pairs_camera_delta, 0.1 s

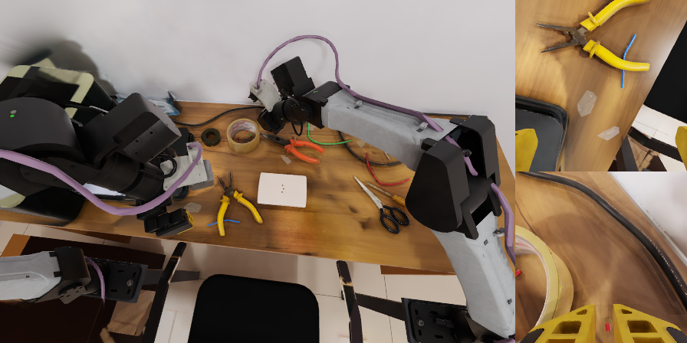R 20 -157 635, -47 -6 88, 62 -73 28, 11. L -151 50 428, 28 35 89, 32 84 -43, 94. Camera 552, -5 -43 -90

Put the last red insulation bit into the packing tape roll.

R: position x=+5 y=+10 z=+19 rotation rx=-2.4 ry=+0.8 rz=-0.3 | L: position x=+0 y=+0 z=+0 grip=+1
